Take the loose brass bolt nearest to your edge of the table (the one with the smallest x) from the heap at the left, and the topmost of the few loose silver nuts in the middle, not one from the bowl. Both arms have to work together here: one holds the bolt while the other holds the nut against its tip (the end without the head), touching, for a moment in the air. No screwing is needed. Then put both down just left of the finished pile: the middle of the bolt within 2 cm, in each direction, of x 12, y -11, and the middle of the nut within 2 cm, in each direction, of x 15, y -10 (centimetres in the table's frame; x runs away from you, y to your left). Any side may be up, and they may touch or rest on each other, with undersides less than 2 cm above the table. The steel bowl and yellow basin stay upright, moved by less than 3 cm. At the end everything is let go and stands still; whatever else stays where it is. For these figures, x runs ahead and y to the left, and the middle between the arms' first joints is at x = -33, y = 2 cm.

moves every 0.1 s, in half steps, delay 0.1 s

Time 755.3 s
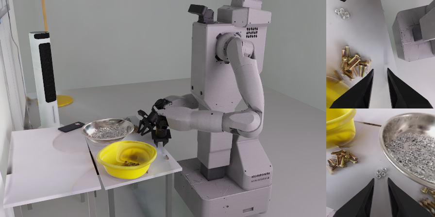C520 R464711702440566455440500580032e585685788 L494711661495592538599500514032e598655601

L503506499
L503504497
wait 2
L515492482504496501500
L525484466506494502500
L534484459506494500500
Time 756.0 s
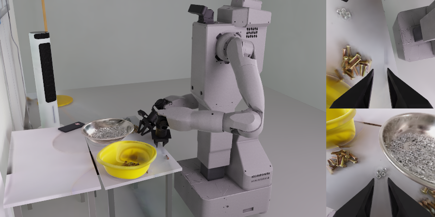C520 R464711702440566455440500580032e585685788 L495709659493591540599501516032e600654600

L528496470
L521504482503498499500
L518506485504498501500
L519506488504498499500
L520508486503498499500
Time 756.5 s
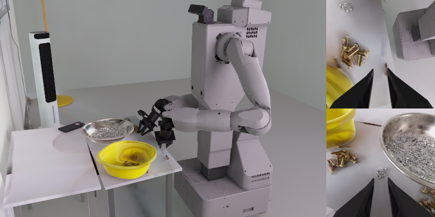C520 R464711702440566455440500580032e585685788 L499709653492591541598501518032e607651597

L514504484502498501500
L512504485502496501500
L515506488
L514506490503498499500
L510504491
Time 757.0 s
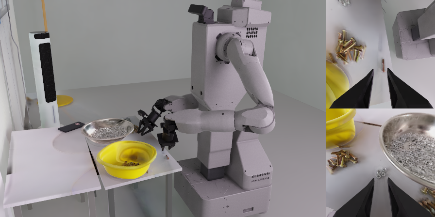C520 R464711702440566455440500580032e585685788 L502711650491590542598500521032e610649596

L506502494
L503502499
L502500501
hold
R488510485 L505516504502498501488
R479520475 L509530505502496501488
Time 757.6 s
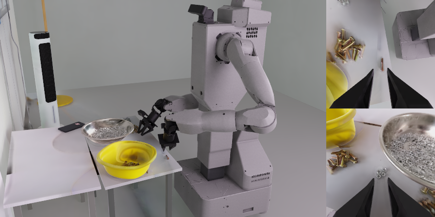C520 R464711702440566455440500580032e585685788 L503711649490590543598501521029e612648596

R479520475 L511532506501496498494
R481514481 L507530505
R486516484 L501524509500498500500
R488518487 L497520508
R491514488 L502518507501498498500
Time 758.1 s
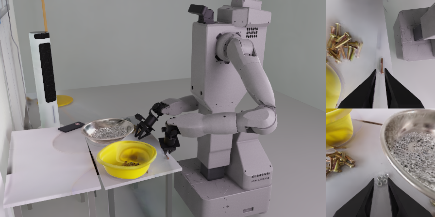C520 R460716697440566455440500580032e581686785 L504717649489590542597501524020e613650597

R493510489 L502518505
R493508491 L501514503
R496512494e488502504 L501516504
R496514494e488502509 L501516504
R497512497 L498514506
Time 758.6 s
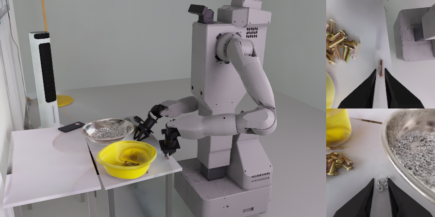C520 R458719695440566455440500580032e579686783 L504720650489590543597500524020e613651599

R497508503 L501508504
L499504502
hold
hold
L501506504
L502508507
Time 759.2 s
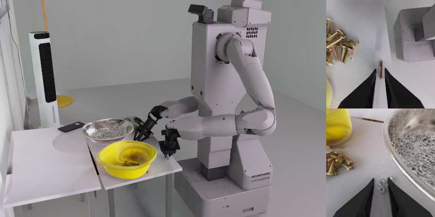C520 R458720695440566455440500580032e578686784 L504721650489590543597500524020e613652599

L502506507
L502504505
hold
hold
hold
R500500500500500500475 L500500500500498500480
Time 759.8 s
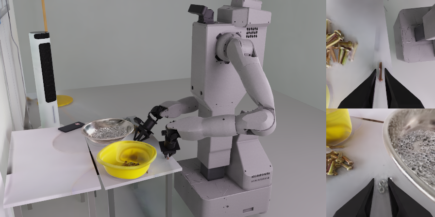C520 R458720695440566455440500580032e578686784 L504722651489590543597500524020e613652600

R500502500500500500475 L500500500500498500480
R500502500500500500487 L502500501500500500492
L502500501500500500495
L500500500500500500495
L500500500500500500495
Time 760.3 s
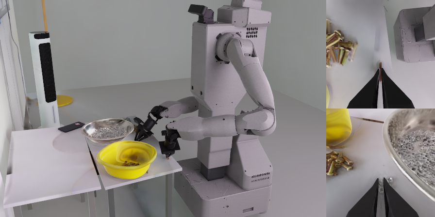C520 R458720694440566455440500580011e578686784 L504722651489590543597500524005e613652600

R502500501500500500504
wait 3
R500484500 L500486500
R500472500 L500472500
R506454502489500496500 L500444513511498504495
R512444507479500493500 L496420522523496506495
R519442513475500493500 L492424533533498508495
R529450508474500491500 L489442547535498508495
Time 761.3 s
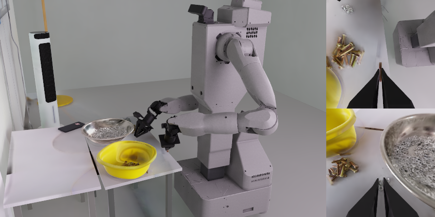C520 R458711696441563450440508580011e579686785 L503710655485584552596500526005e615652600

R531456507472500488500 L482460562537498509495
R532456505472500490500e528494516 L475472574539498510495
R519470505483500494500e513496522 L480482555527500508495
R520472509485500495500 L473488546525498507495
R526468511479500493500 L461484550531498509495
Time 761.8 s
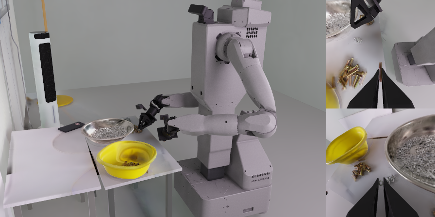C520 R464701698446556437442530576011e587685788 L498701669480564574596499527005e615659607

R523470506483500494500 L466488535523498506495
R530476505483498494500e522492523 L464490547525498507495
R534472506477500492500e523490530 L457488555533498510495
R524474509482500496500 L464492536525498507495
R526486511487500495500 L462492540523498508495
